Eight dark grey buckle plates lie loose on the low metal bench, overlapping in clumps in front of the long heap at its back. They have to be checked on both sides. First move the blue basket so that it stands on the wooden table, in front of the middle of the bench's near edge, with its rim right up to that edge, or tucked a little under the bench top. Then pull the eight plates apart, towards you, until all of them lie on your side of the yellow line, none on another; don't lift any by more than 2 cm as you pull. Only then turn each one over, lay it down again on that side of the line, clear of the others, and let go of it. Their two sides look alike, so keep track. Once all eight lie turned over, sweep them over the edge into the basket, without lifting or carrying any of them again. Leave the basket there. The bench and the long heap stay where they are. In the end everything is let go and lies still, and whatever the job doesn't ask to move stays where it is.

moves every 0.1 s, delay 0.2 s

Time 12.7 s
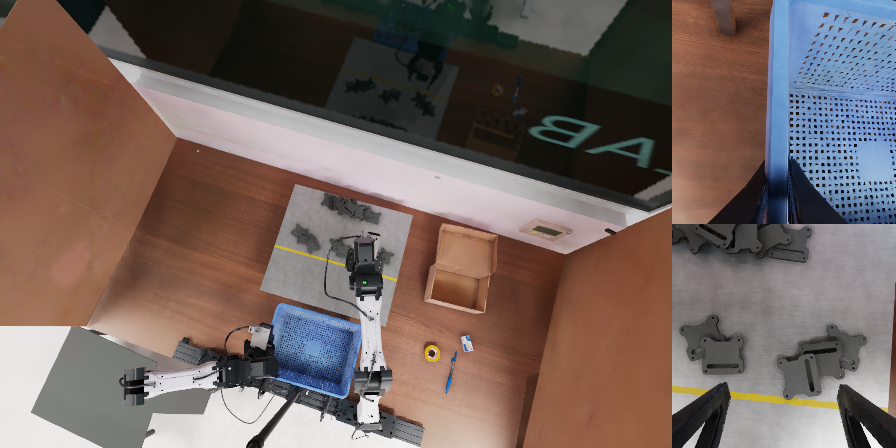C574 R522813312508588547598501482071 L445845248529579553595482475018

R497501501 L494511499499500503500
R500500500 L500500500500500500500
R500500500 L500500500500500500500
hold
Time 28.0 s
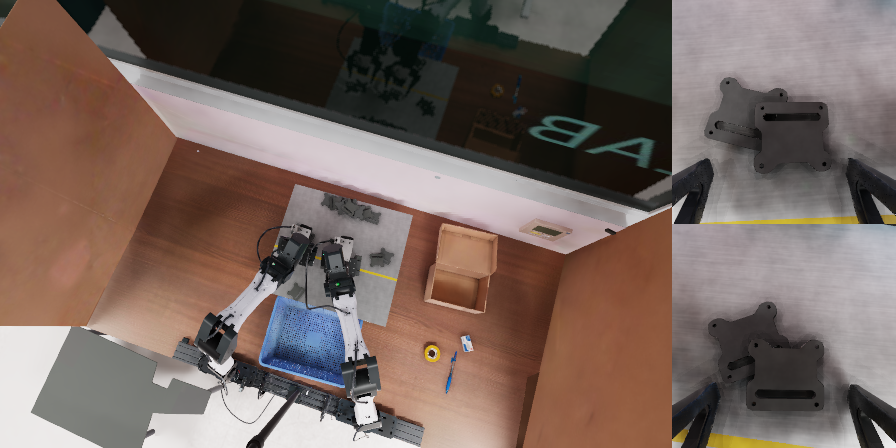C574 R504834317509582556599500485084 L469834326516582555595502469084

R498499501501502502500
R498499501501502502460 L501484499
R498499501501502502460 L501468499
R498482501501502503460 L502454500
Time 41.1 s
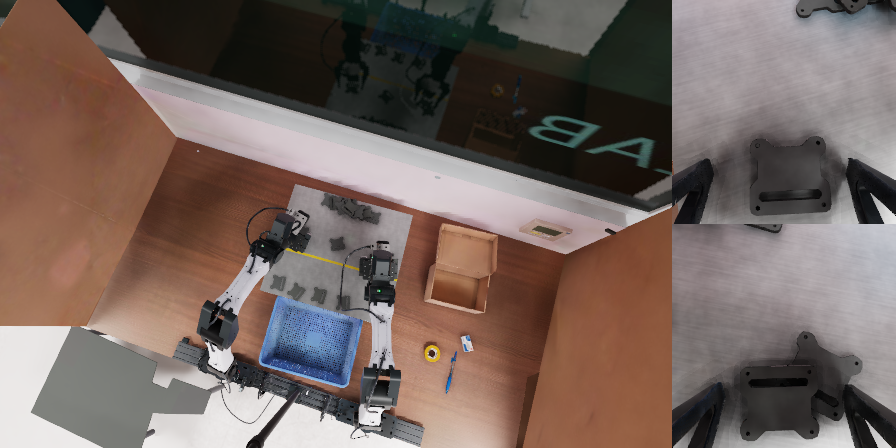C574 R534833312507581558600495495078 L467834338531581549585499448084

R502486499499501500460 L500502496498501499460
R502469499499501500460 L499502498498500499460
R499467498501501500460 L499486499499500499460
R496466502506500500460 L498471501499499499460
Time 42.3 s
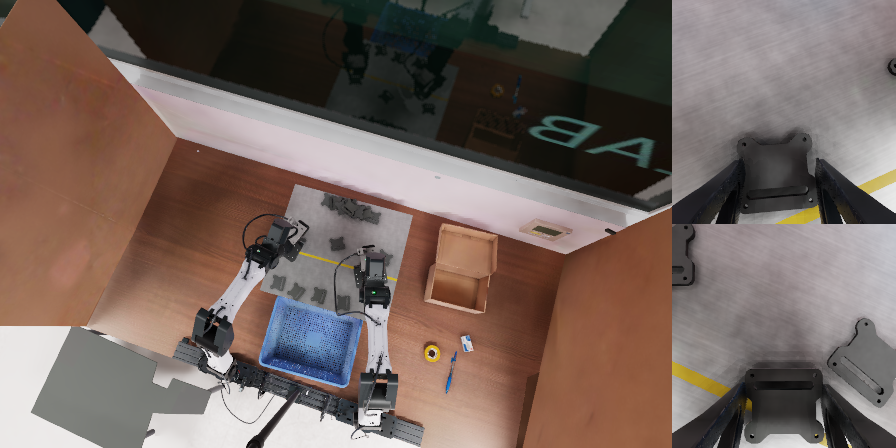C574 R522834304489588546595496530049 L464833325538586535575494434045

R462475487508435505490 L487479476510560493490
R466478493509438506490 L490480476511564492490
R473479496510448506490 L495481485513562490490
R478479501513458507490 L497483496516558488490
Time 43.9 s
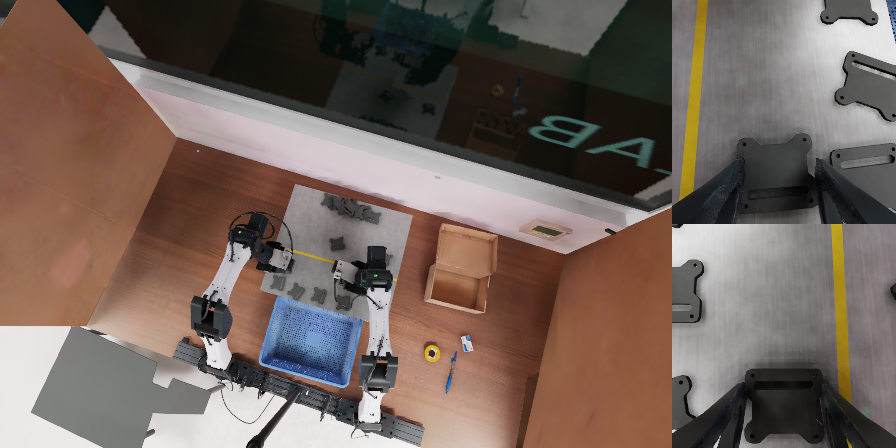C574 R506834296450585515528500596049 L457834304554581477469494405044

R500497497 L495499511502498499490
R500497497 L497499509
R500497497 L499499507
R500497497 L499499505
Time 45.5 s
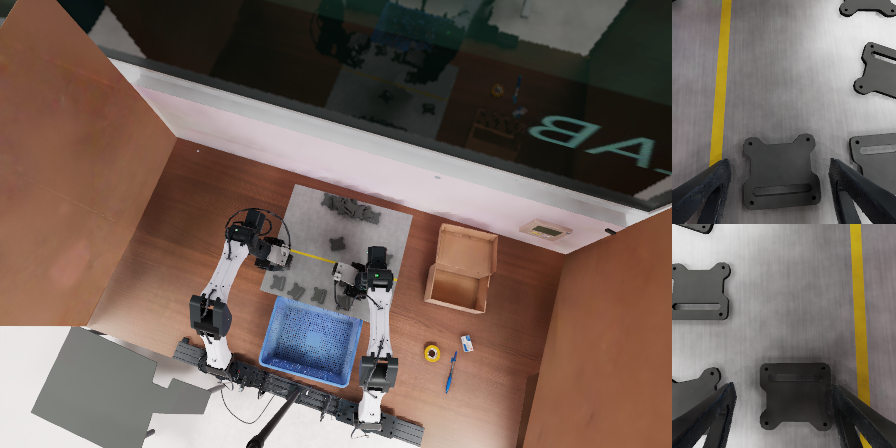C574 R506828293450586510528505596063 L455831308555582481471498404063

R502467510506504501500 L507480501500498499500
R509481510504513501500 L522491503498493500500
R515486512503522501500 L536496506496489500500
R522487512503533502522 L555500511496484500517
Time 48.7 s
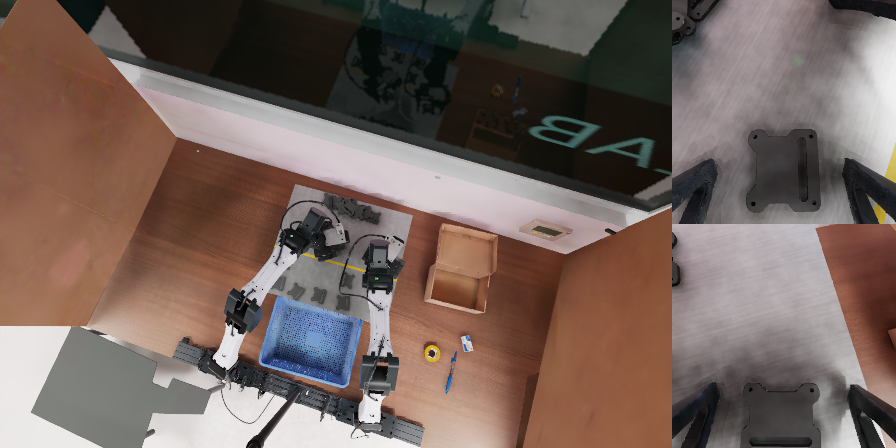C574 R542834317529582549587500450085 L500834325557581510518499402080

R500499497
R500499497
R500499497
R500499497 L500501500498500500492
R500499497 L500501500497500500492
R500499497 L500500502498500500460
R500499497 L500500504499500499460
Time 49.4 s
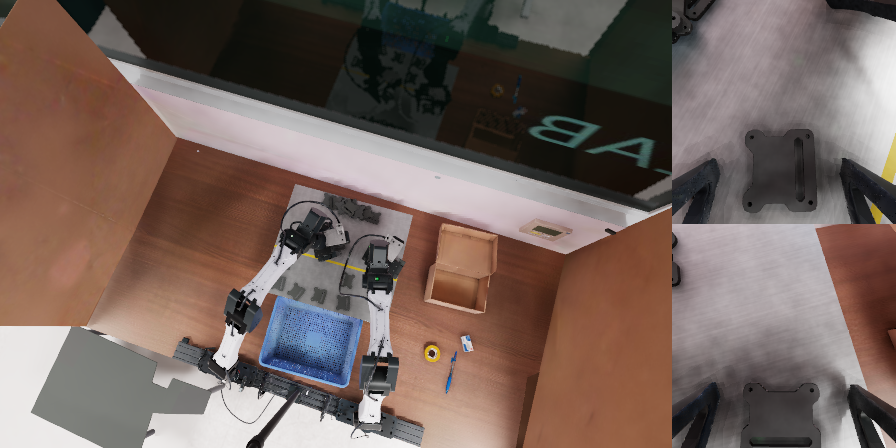C574 R543834317529582550587500450085 L500834324557582509518498402073

R500499497 L502501505499500498460
R500499497 L502502505499500498461
R500499497 L502502505499500499462
R500499497 L502502505499500498462
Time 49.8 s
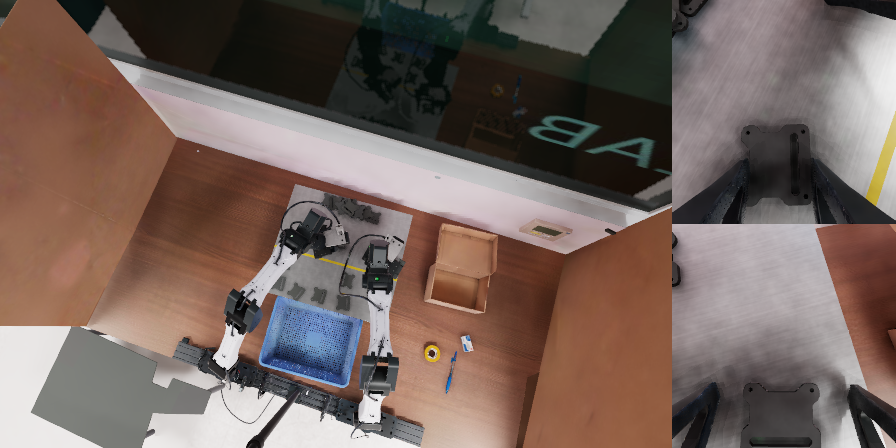C574 R543834317529582550587500450085 L500834324556582508518497402039

R500499497 L502490505
R500499497 L502479504
R500499497 L497478502
R500499497 L494478501503500497490
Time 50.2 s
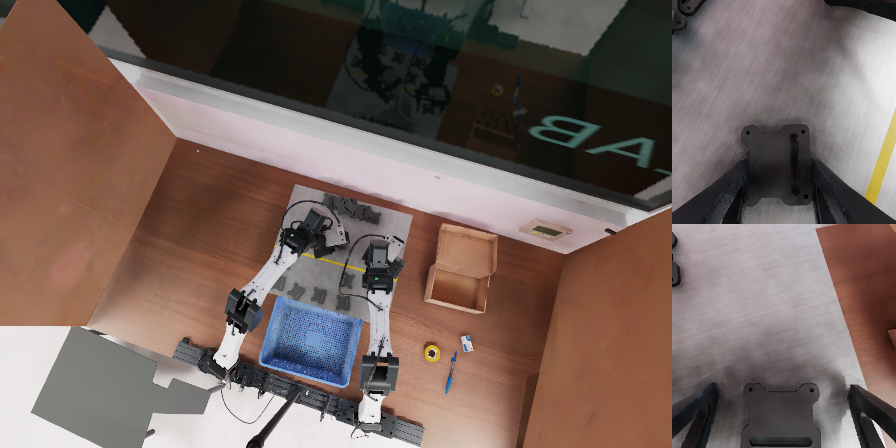C574 R543834317529582550587500450085 L499834323554584505518494402039

R500499497 L483481493503495496490
R500499497 L474481485503489497490
R500499497 L462480477503474498490
R500499497 L455481478503461499490
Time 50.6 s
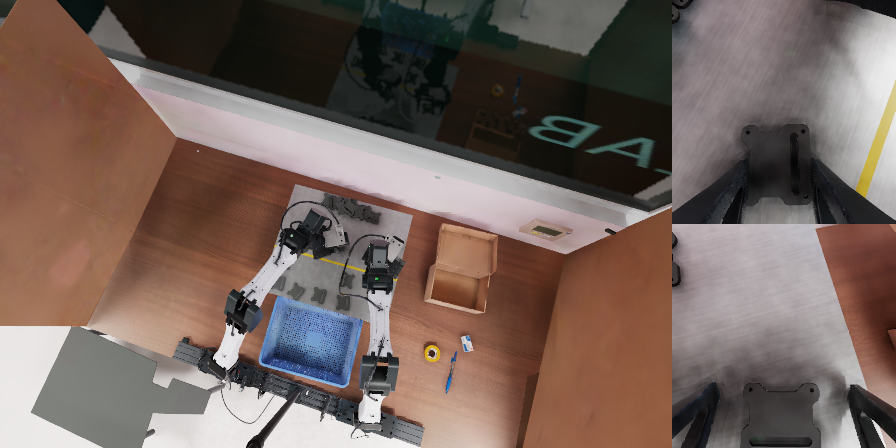C574 R543834317529582550587500450085 L496834319555583508522495403039

R500499497 L451483477502447499490
R500499497 L452485477502439499490
R500499497 L456485479503437499490
R500499497 L457485484504436499490
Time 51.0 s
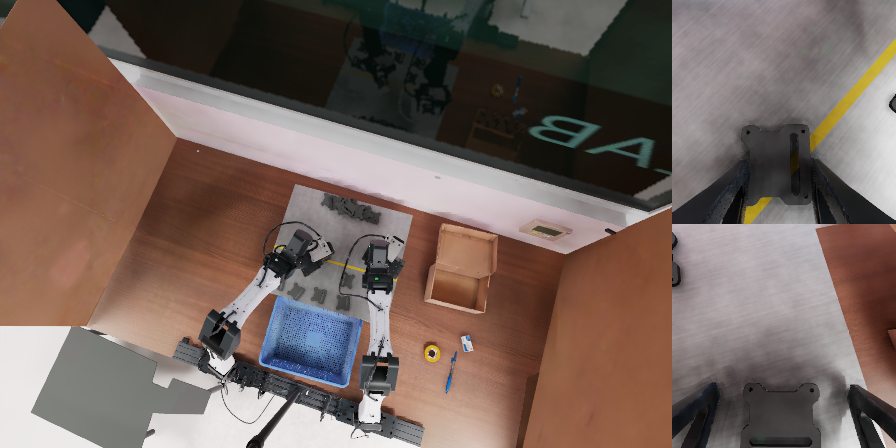C574 R543834317529582550587500450085 L483834308543584532562498422039

R500499497 L462486494505445498490
R500499497 L467487499506454497490
R500499497 L475491503506469497490
R500499497 L482496504506481497490
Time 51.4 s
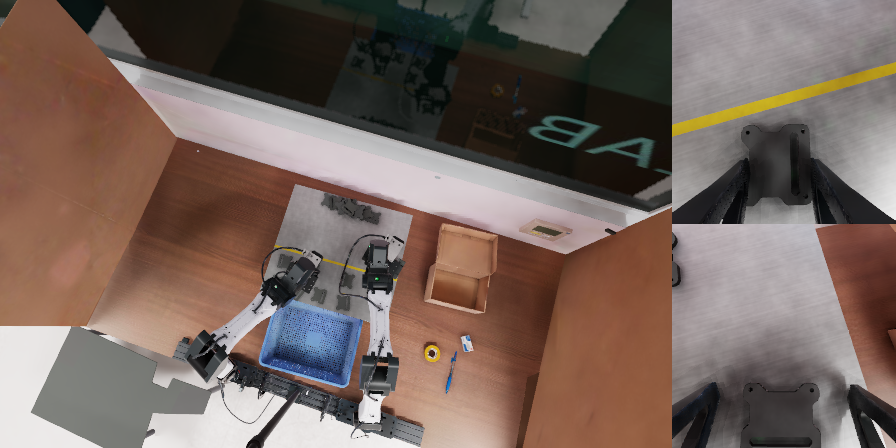C574 R543834317529582550587500450085 L475834303524585547590500456039

R500499497 L487497504505489498490
R500499497 L489499503504493499490
R500499497 L490498502503494500490
R500499497 L491498501502495500490
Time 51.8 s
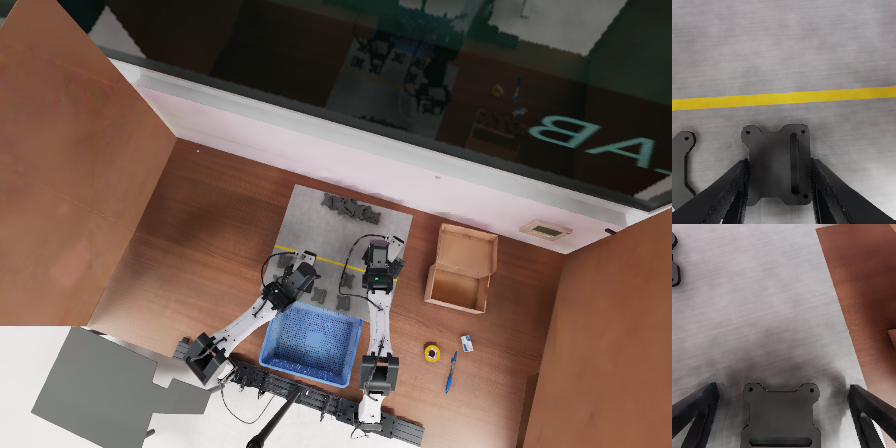C574 R543834317529582550587500450085 L473834304518583553595500467039

R500499497 L491498500502496500490
R500499497 L492498500502497500490
R500499497 L492498500501497500490
R500499497 L492498500501497500490
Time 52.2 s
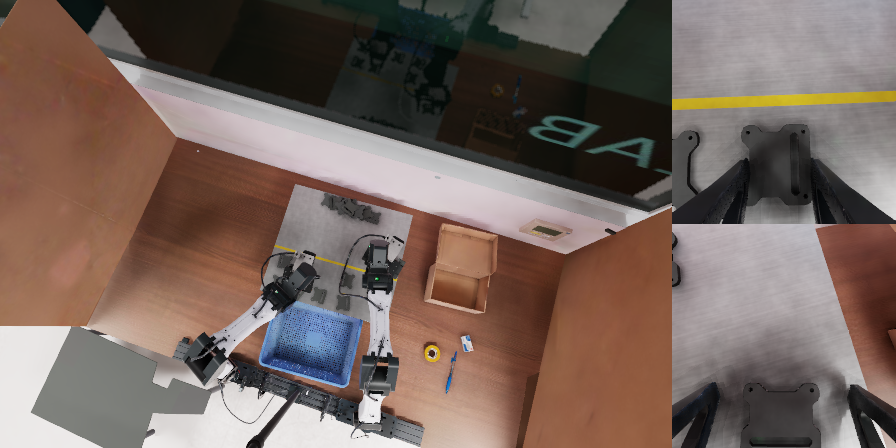C574 R543834317529582550587500450085 L473834304518583553595500469039

R500499497 L493498500
R500499497 L495498500
R500499497 L495498500
R500499497 L497498500
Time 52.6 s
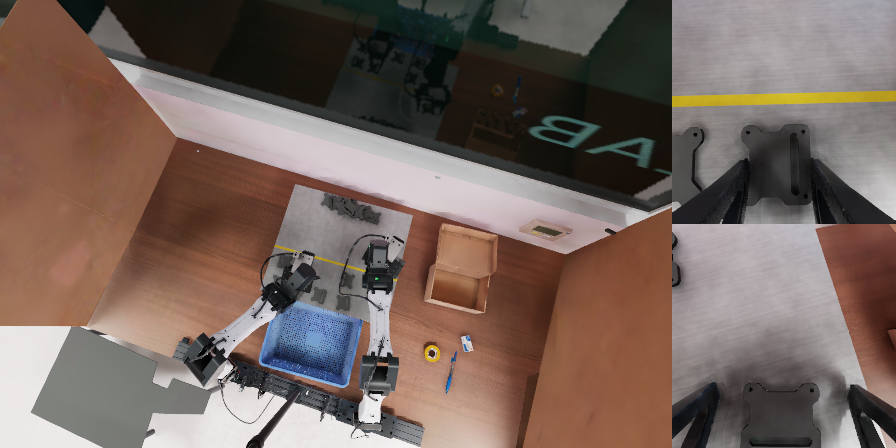C574 R543834317529582550587500450085 L472834304517582554596500470038

R500499497 L498498500
R500499497 L499498501
R500499497 L500498501
R500499497 L500498501
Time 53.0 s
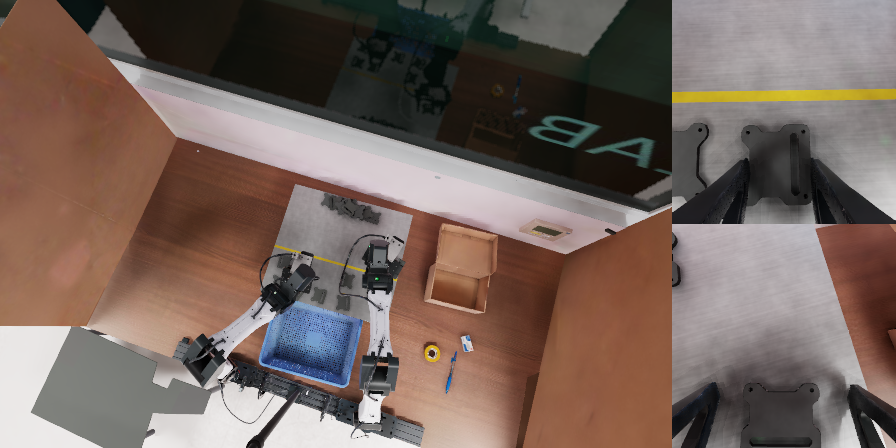C574 R543834317529582550587500450085 L471834303517582554596500471038

R500499497 L500498501
R500499497 L500498501
R500499497 L500498501
R500499497
R500499497
R500499497
R500499497
R500499497
R500499497
R500499497
R500499497
R500499497500502500460 L500494501501500500526
R500499497500502501460 L500490501501500500526
R500483497500501501460 L501478502501500499522
R500468497500501501460 L504465504
R494465502502501501460 L505461507503501497500
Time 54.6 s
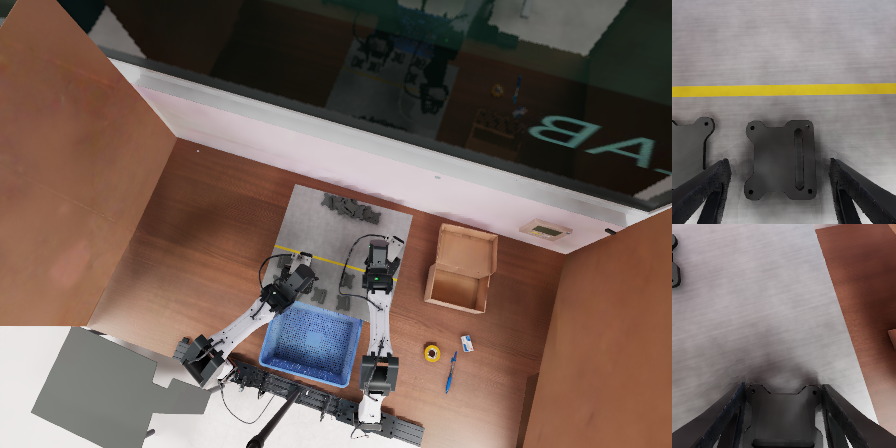C574 R542834315529583547587498450049 L469833302513584552596502471063

R489464512507501500460 L504461509505501495500
R476471517507501500490 L492464511504504496500
R465479518506501500490 L480466512502506496500
R456483521506500500490 L471462516502510496500
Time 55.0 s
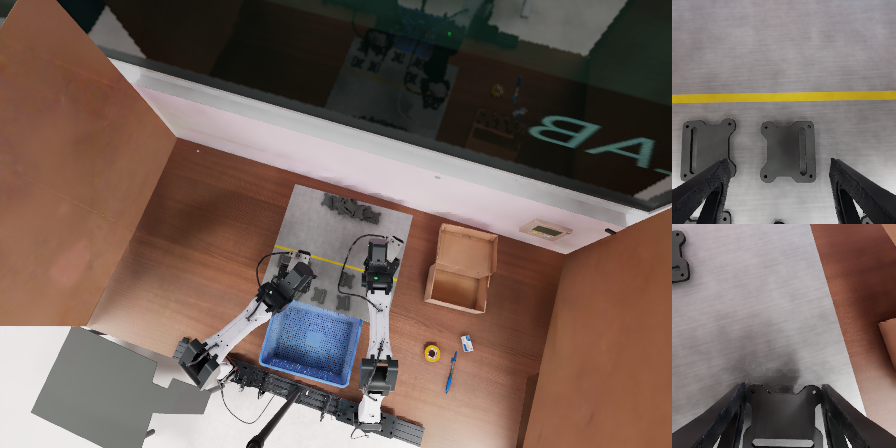C574 R539829315528584546587498451049 L467826303514584553596503471063

R451483522506499500490 L468459516502513496500
R447482517507497500490 L470465515502515496500
R444483511507496500490 L473472513502516496500
R443483497507495500490 L483481509502515497500
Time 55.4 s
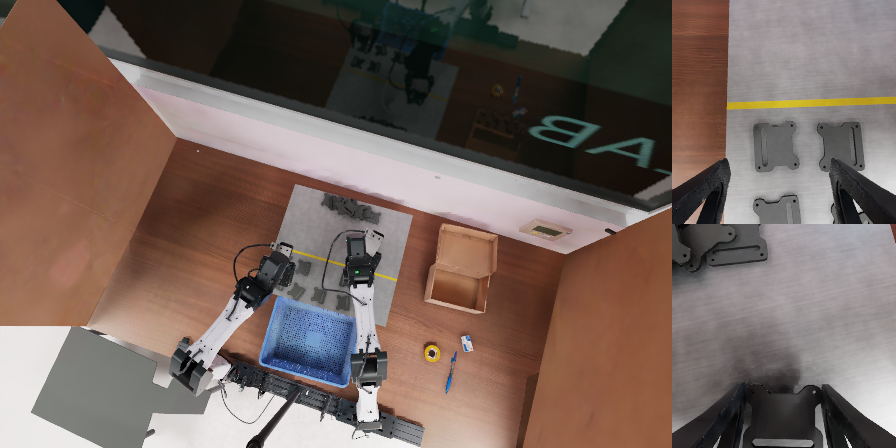C574 R519831320524585547591497458049 L450817309516584551594502467063

R442484487507495500490 L492486507502514497500
R447485474506495501490 L503487505503511496500
R453476466507495501490 L508487504503508496500
R500500500500500500490 L500500500500500500500
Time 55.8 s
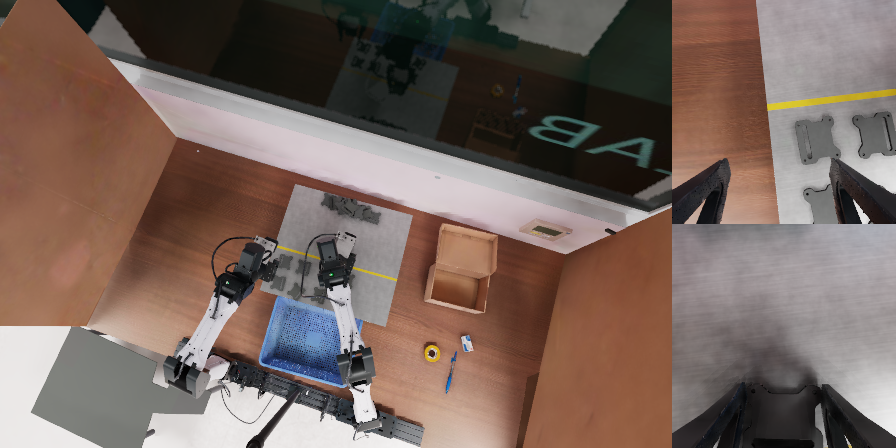C574 R504834318522585548593495465049 L444816310520585548591501459063

R500500500500500500490 L500500500500500500500
R509500513
R512498506502502500490
R507499503
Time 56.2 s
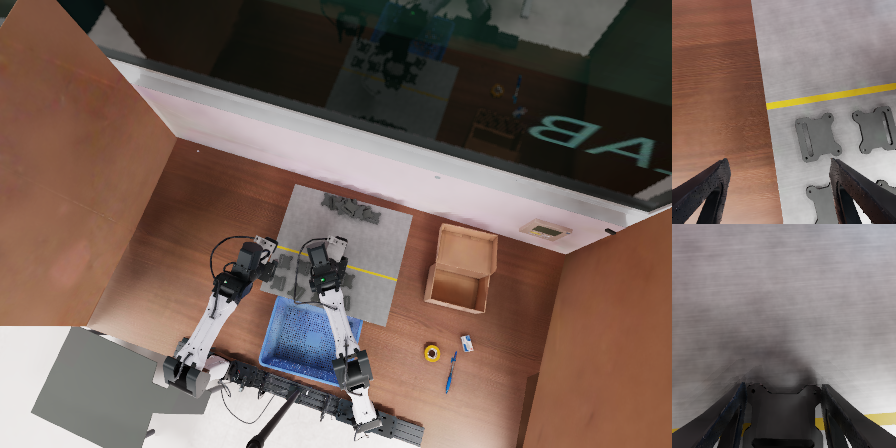C574 R500834315521584550594496467049 L444816310521585548591501458063

R507499503
R492495493504500501490 L507495503502502497500
R477491484507499502490 L513491506504504495500
R475491470504497502490 L512492506504504495500
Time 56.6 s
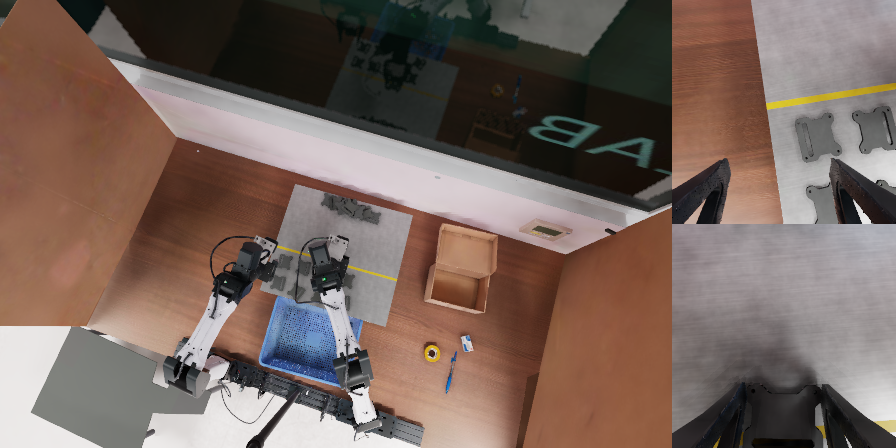C574 R500834316521582553594498467049 L444816310521585548591501458063

R474491461501495501490 L510493504503503496500
R480491469501495502490 L508495502501503497500
R487491480501497502490 L507496502501503498500
R492495490 L507495502502503498500
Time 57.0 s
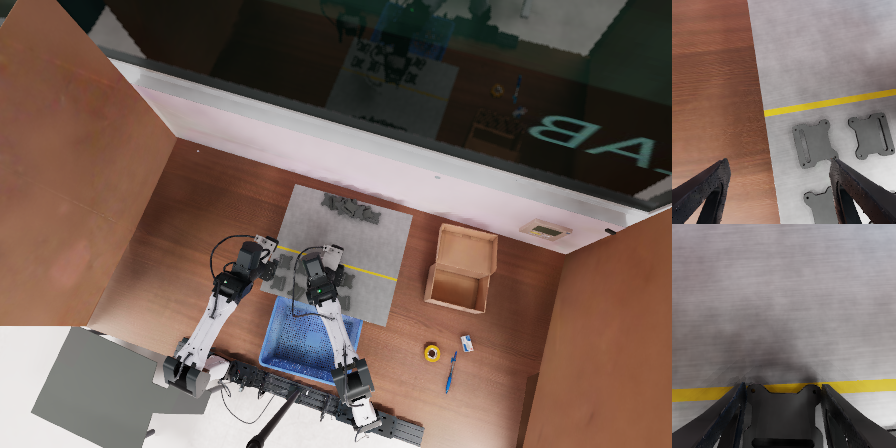C574 R494834307519582554595497470049 L445815311523584549590500457063

R494498494 L506495503502502498500
R494498495 L506496503502502498500
R494498494 L505497502
R494498495 L503497501
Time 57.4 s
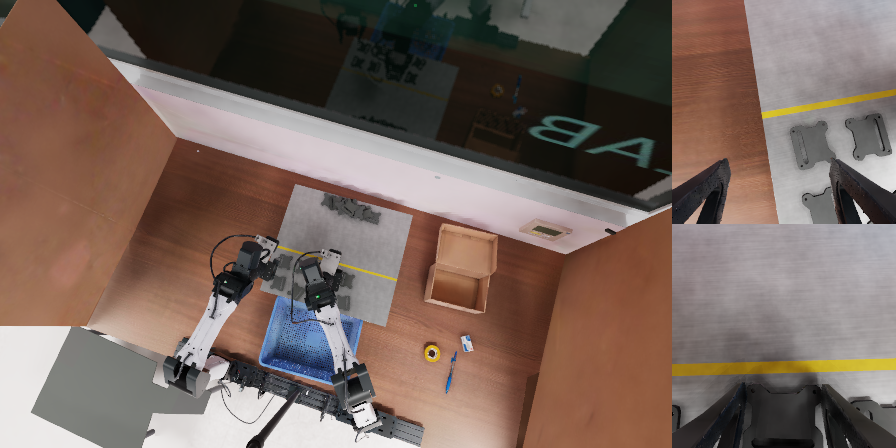C574 R494834306519581555595498470049 L446814311525583549590499456063

R494498495 L502498501
R494498494 L502498501
R494498495 L501498501
R494498495 L500498501
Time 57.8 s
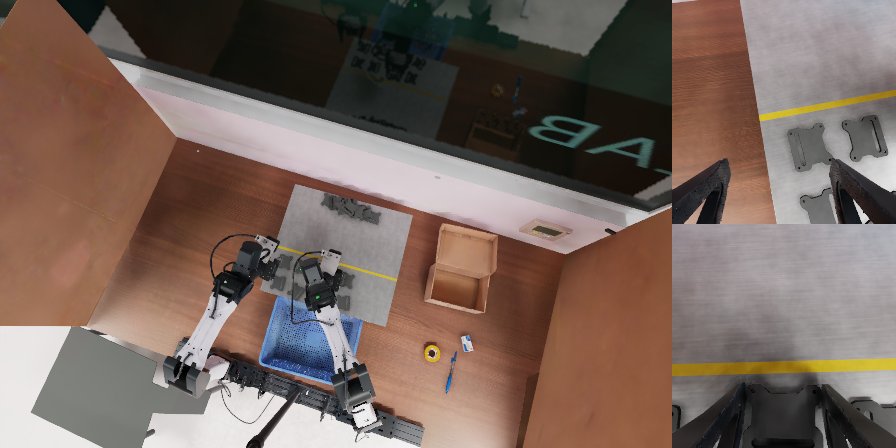C574 R494834306519581556595499470049 L446814311526583549589499455063

R494498495
R494498496 L500498501
R496498497
R497498498
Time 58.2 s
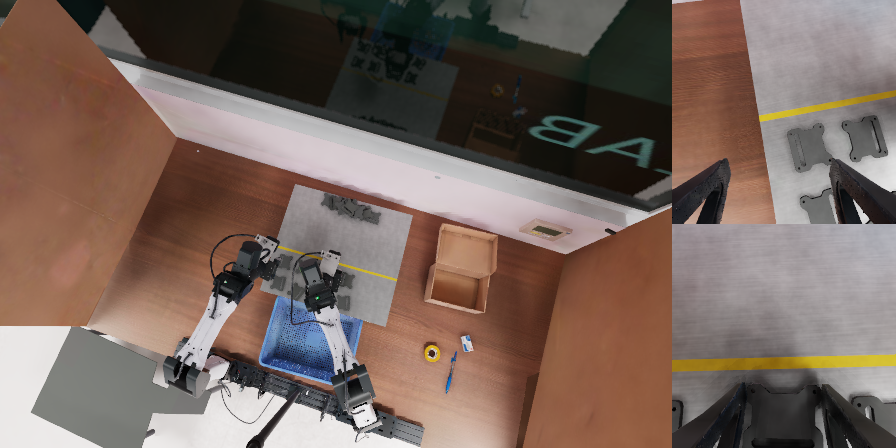C574 R493834305518581556596499471049 L446814311526583550589499455063

R498497498
R499497499
R500497500
R500497500
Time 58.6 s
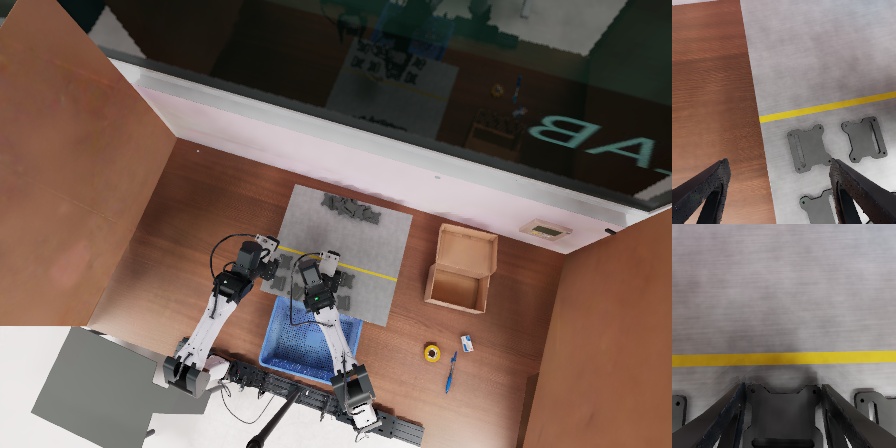C574 R493834305518582555596499471049 L446814311526583550589499455063

R500497500
R500497501
R500497501
R500498501
R500497501
R501498501
R500498501
R500498501
R501498501
R501498501
R500493501501500500516
R501488501501500500516
R501476502501500500514
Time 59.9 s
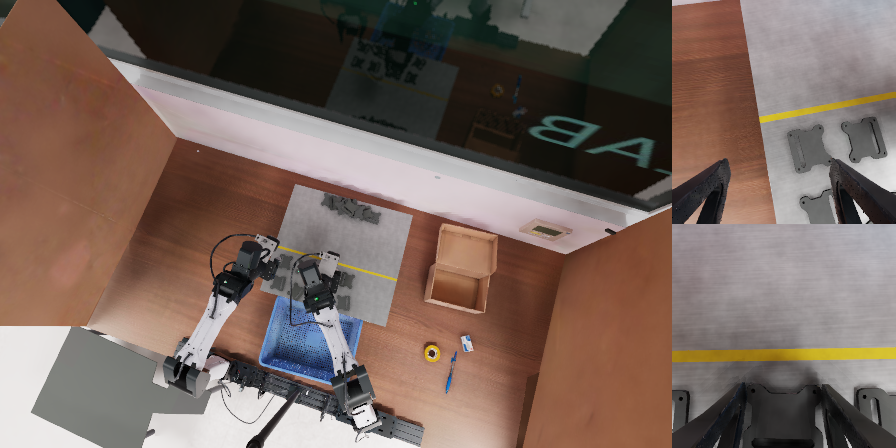C574 R492834304517582555596499471050 L446814311526583550589499455063

R500464505
R502461509505501501500
R506463511506501501500
R523469503503501500500 L511500497500499500500
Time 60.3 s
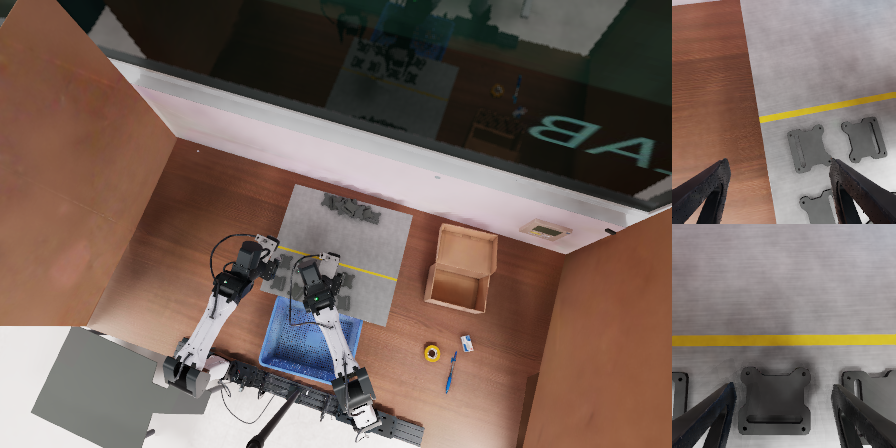C574 R493829302517584551596498472063 L446814311526583550589499455063

R539468499502500500500 L522500494500498500500
R557465492501500500507 L539501489500495499500
R570466484499500500507 L549504486500492499500
R572474472496498499500 L557512485499489499500
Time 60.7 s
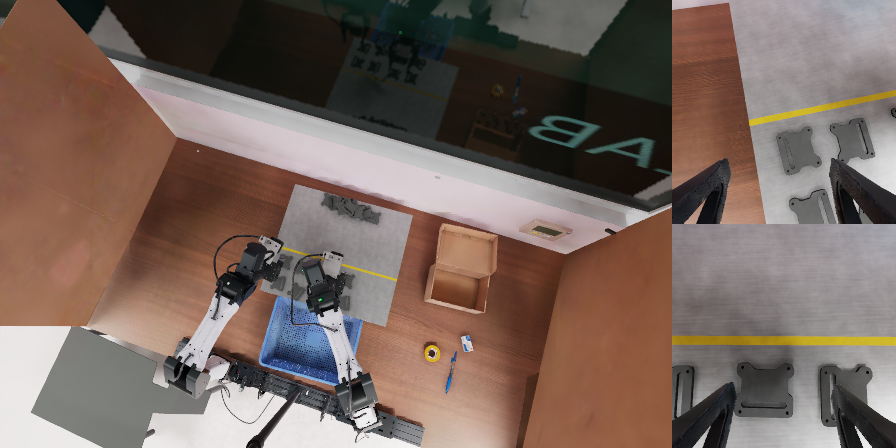C574 R500823300516585550596498472067 L453812309528582551588499453063

R569479467495497500500 L560520485498487500500
R562484463495495501500 L562526485498485500500
R556487461496495501500 L563528485499484500500
R545490462497494501500 L561529485500484500500
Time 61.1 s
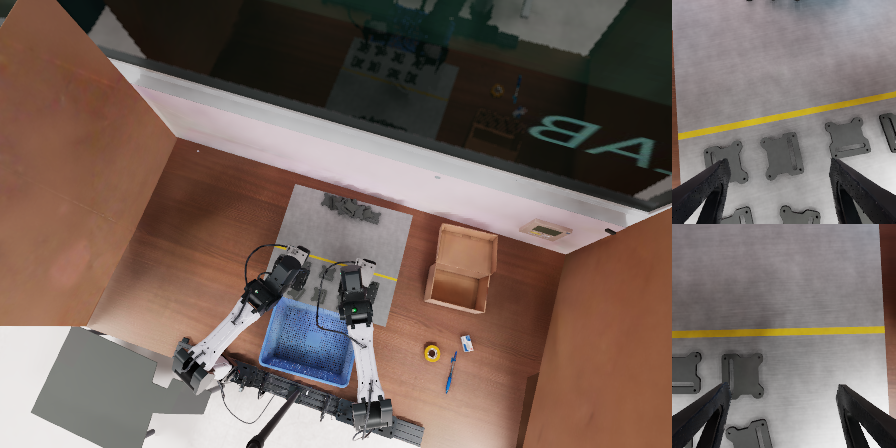C574 R526815286515589542596498471070 L479815301527581552590497456063

R538493465498494501500 L558530487501484499500
R526495475499495501500 L549529490502485499500
R519496482499496501500 L541528492502486500500
R511498492500496500500 L525528496501488501500
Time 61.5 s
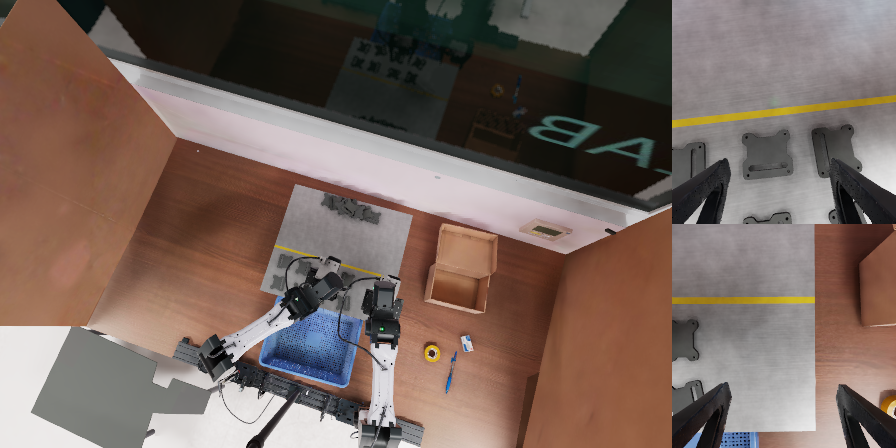C574 R538813275512591540596499473070 L499822296525581554593496463063

R508498498 L513529498501490501500
R506498500 L502529501501492502500
R507497501 L499528501501495502500
R507497501 L495531498499496505500
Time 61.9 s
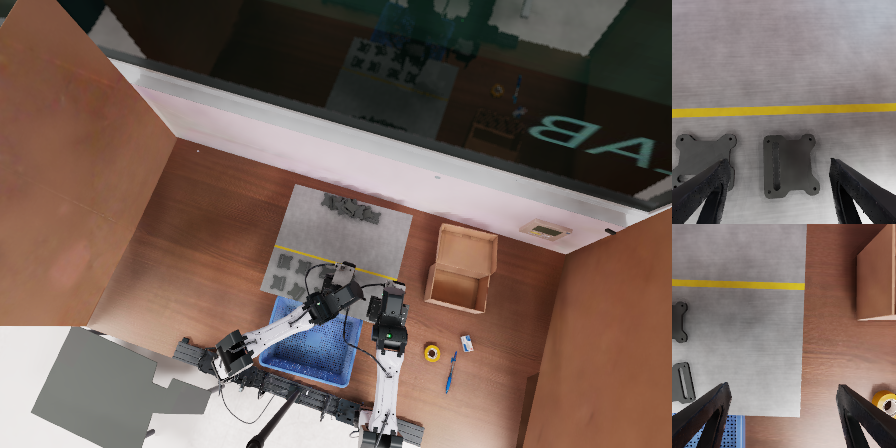C574 R538813273509591539597500477070 L507827295523579557595494470063

R508497501 L491536496498497507500
R507497501 L491534495498498507500
R505497502 L491531495498498507500
R502497502 L491528495498498507500
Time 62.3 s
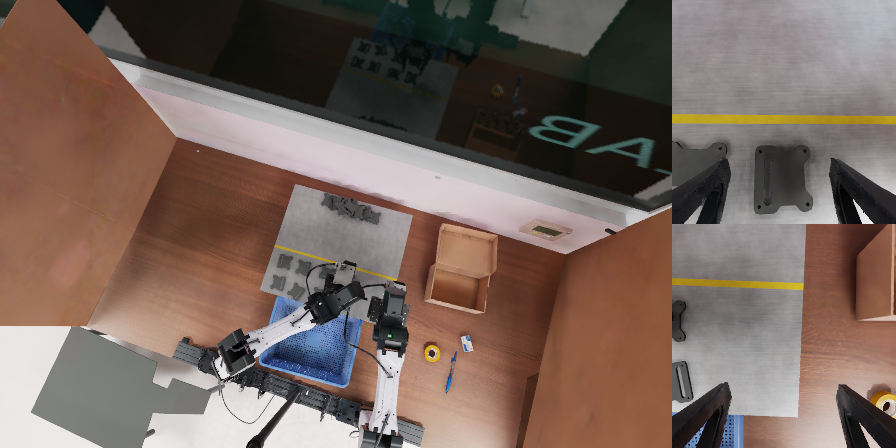C574 R540813273510591539597500477070 L508828296524578558596492472063

R501498502 L492526495498498507500
R501498502 L492526495498498507500
R501498502 L492525495498498507500
L493522496498499506500
